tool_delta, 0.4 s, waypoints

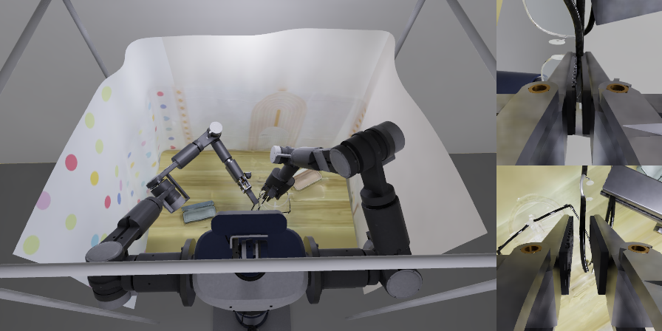R 66 1138 514, -27 96 2, -84 -24 49, 12. L 15 1158 506, 55 28 -78, 13 -96 -25, 3. Camera 1419, -1 86 51, 100 1 0

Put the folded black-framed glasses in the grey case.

R499502486499500501499 L490487498508497500498
